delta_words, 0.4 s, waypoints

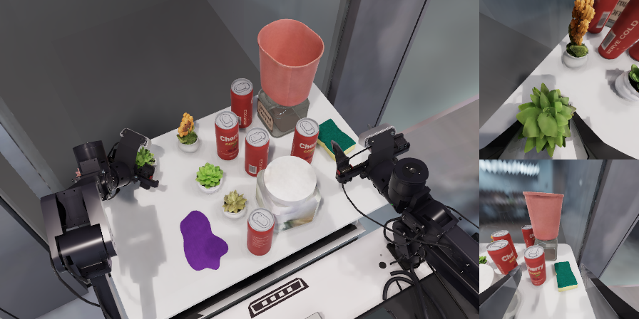R 250 849 583, -41 14 90, 91 -6 42, 87. L -241 999 607, 37 67 65, 88 -3 -47, 49. Camera 1035, 0 85 53, 100 0 0

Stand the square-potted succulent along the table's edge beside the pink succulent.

L left 31 up 25 near 51 tipaway 2 ccw 11 tipleft 1 close 43
